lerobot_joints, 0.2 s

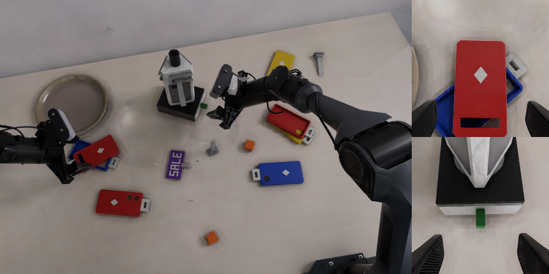R joints 3 130 -88 52 36 -86, 491 -97 53, 33 55 -76, 86 -52 0, 64. L joints 9 124 -80 -38 55 104, 425 268 61, 16 -47 -87, -94 -33 1, 80. Camera 116 11 764, 37 -8 -92, -21 -98 0
{"right_j1.pos": 3.4, "right_j2.pos": 130.0, "right_j3.pos": -88.1, "right_j4.pos": 52.5, "right_j5.pos": 36.5, "right_j6.pos": -86.4, "right_grip.pos": 64, "left_j1.pos": 9.0, "left_j2.pos": 124.3, "left_j3.pos": -80.1, "left_j4.pos": -38.1, "left_j5.pos": 55.2, "left_j6.pos": 103.6, "left_grip.pos": 80}

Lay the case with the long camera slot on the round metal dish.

{"right_j1.pos": 3.4, "right_j2.pos": 130.0, "right_j3.pos": -88.1, "right_j4.pos": 52.5, "right_j5.pos": 36.5, "right_j6.pos": -86.4, "right_grip.pos": 65, "left_j1.pos": 7.1, "left_j2.pos": 126.4, "left_j3.pos": -79.3, "left_j4.pos": -40.2, "left_j5.pos": 51.7, "left_j6.pos": 104.9, "left_grip.pos": 80}
